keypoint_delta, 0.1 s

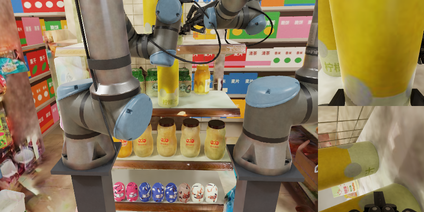R 104 38 1055, -85 42 31, 33 90 -29, 1. L 51 63 997, 9 26 96, 100 0 -9, 88. Camera 380, -1 36 93, 100 2 0

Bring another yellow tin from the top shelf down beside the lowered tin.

R498500498501504498498496501 L500500500460499504540501496
